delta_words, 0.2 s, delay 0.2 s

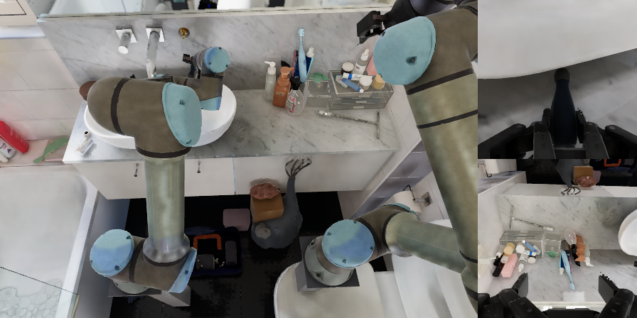R 318 429 584, -3 86 51, -100 -1 -5, 88. L -182 785 934, -36 62 70, -90 -41 -11, 33. Camera 959, -1 85 52, 100 1 0

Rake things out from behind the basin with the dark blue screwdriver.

R right 0 L up 4 away 1 tipaway 0 close 33
